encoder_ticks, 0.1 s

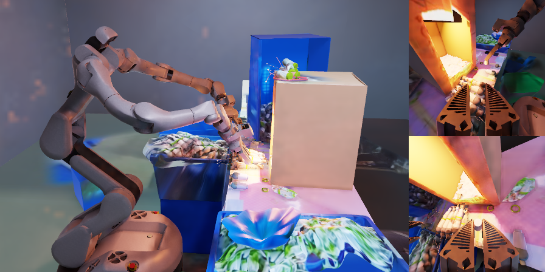R joints 4 -32 -57 -77 111 -44 -35, 675 1 120, 45 45 -77, 15 -89 -43, 23. L joints 8 65 55 -70 -48 2 -56, 622 243 157, 41 -74 -54, -88 -48 0, 46. Camera 637 -1707 850, -10 93 -34, 99 10 0
2088,1687,1394,1176,3307,1546,1650,23,2143,2786,2672,1247,1505,2071,1409,46

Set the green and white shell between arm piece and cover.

2085,1723,1385,1153,3267,1575,1562,20,2130,2814,2671,1232,1515,2114,1429,48
